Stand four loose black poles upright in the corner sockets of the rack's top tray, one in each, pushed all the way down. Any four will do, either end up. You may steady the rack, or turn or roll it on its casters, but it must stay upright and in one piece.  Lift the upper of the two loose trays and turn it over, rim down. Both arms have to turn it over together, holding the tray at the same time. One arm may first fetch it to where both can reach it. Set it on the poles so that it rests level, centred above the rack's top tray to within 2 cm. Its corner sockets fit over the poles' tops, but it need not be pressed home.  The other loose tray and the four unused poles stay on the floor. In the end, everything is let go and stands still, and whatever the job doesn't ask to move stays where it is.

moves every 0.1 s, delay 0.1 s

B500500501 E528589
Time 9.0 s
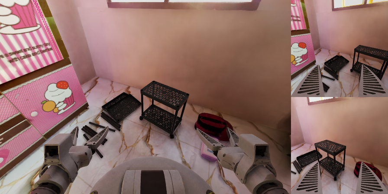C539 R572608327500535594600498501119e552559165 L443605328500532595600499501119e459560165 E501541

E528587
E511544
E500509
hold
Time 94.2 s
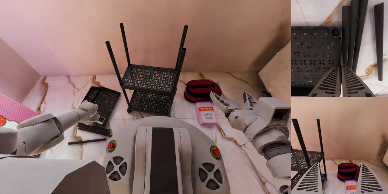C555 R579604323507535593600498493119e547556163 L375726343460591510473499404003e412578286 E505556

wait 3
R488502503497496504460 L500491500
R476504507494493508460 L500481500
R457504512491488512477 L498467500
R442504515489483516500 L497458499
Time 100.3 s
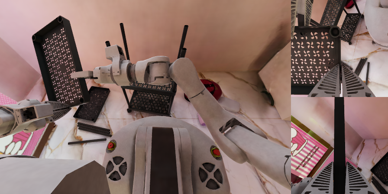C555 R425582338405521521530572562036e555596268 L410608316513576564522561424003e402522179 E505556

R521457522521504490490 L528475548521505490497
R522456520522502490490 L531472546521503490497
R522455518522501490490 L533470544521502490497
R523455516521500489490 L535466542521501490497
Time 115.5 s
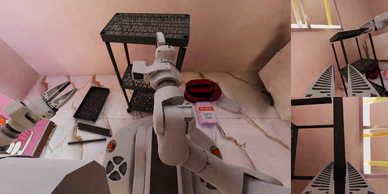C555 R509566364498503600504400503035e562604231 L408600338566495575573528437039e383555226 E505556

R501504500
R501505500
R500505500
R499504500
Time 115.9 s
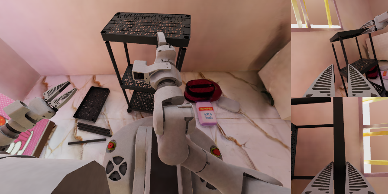C555 R510566364499503600504400503035e562604231 L408600338566495575573528437039e383555226 E505556

R499503500
R499502500
R499502500
R499502500
R499502500
R499502500
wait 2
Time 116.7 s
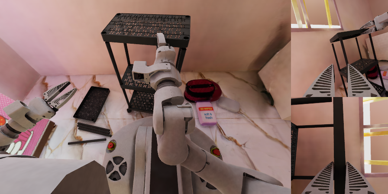C555 R510567364499504600504400504035e562604231 L408600338566495575573528437039e383555226 E505556

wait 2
R500502499
R500503499
R499504499
R499504500
R499504500
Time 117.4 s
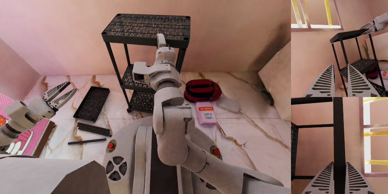C555 R510567364499504600504400504035e562604231 L408600338566495575573528437039e383555226 E505556

R500503499
R499503499
R499503499
R499504499
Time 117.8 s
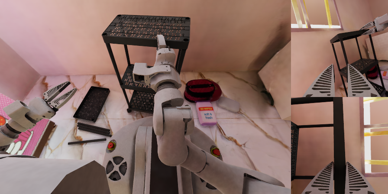C555 R510568364499504600504400504035e563604230 L408600338566495575573528437039e383555226 E505556

R499504499
R499505500
R499505500
R500503499
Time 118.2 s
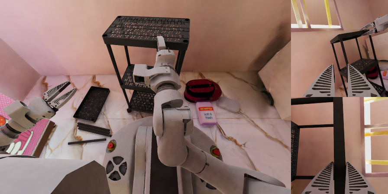C555 R510570364499504600504400504035e563604230 L408600338566495575573528437039e383555226 E505556

hold
hold
hold
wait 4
R499500500500500500536
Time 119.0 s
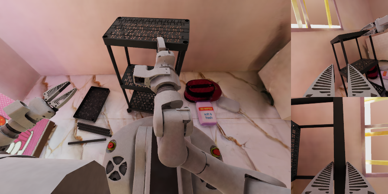C555 R510571364499504600504400504035e564604230 L408600338566495575573528437039e383555226 E505556

R500500500500500500536
R500500500500500500532
R500500500500501500508
hold
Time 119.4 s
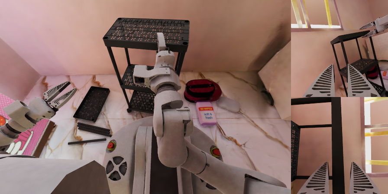C555 R510570364499504600504400504069e564604230 L408600338566495575573528437039e383555226 E505556

hold
hold
hold
R500501488
R500501475
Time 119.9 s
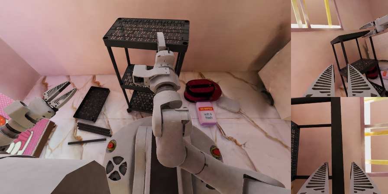C555 R510570363499503600504400503069e563604228 L408600338566495575573528437039e383555226 E505556

R500503464
R501504457
R501505461
R501504467e505489461
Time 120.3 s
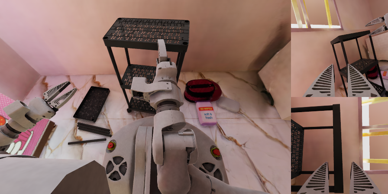C555 R509570349499503600504400503069e565602217 L408600338566495575573528437039e383555226 E505556

R501502476e503490469
R499504481
R499501490
R500500497
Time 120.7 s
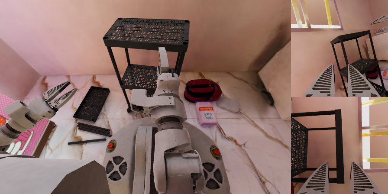C555 R510571339499504600504400504069e566599207 L408600338566495575573528437039e383555226 E505556

hold
hold
hold
hold
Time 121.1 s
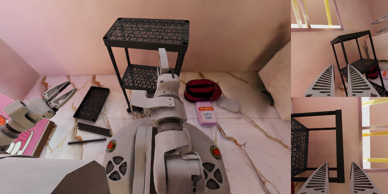C555 R510571339499504600504400504069e566599206 L408600338566495575573528437039e383555226 E505556

hold
hold
hold
hold
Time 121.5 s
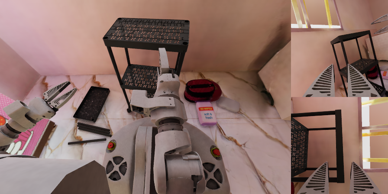C555 R510571339499504600504400504069e566599206 L408600338566495575573528437039e383555226 E505556

hold
hold
hold
hold
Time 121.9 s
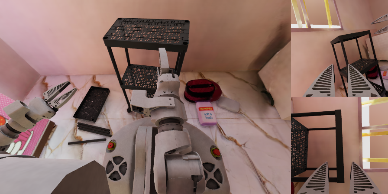C555 R510571339499504600504400504069e566599206 L408600338566495575573528437039e383555226 E505556

done
